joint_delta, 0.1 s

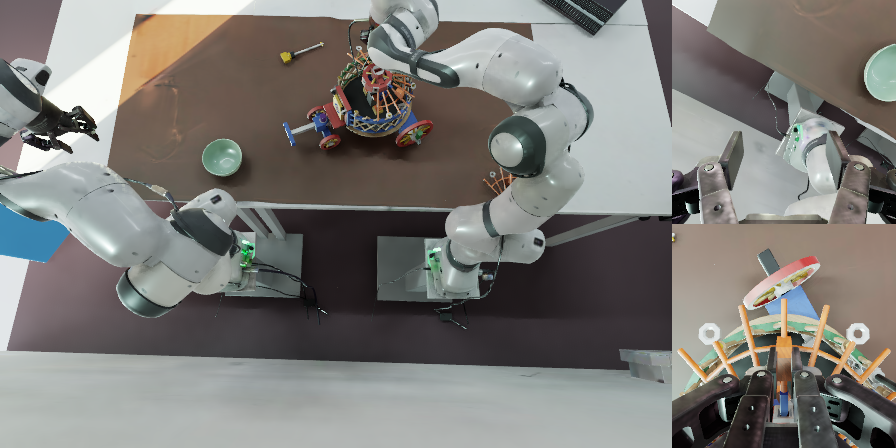R joints -18 14 51 -102 -26 122 50, 592 -103 228, 28 -2 -96, -10 -100 0, 13. L joints 37 -46 9 -129 5 84 17, 168 651 368, 1 -1 -100, 51 -86 1, 66. Camera -219 11 1142, 25 1 -97, 3 -100 0

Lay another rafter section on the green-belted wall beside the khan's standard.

R496492503491505504494487 L500500500500500500500501
